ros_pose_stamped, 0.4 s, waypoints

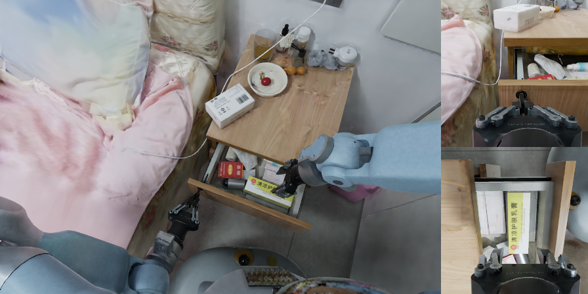R 340 -74 9, 9 27 -96, -94 34 0, 57. L 309 156 -48, 82 -29 -49, -33 -94 0, 7. Camera 122 79 807, 38 1 -93, 3 -100 0
right_pose: {position: {x: 0.3402, y: -0.0743, z: 0.0087}, orientation: {x: -0.570, y: 0.809, z: 0.085, w: 0.117}}
right_gripper: {position: 0.0567}
left_pose: {position: {x: 0.3094, y: 0.1562, z: -0.0481}, orientation: {x: 0.851, y: -0.147, z: 0.496, w: 0.085}}
left_gripper: {position: 0.0066}

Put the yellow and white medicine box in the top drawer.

right_pose: {position: {x: 0.3424, y: -0.0760, z: 0.0654}, orientation: {x: -0.570, y: 0.809, z: 0.084, w: 0.118}}
right_gripper: {position: 0.0577}
left_pose: {position: {x: 0.3293, y: 0.1486, z: -0.0490}, orientation: {x: 0.854, y: -0.143, z: 0.493, w: 0.086}}
left_gripper: {position: 0.0000}
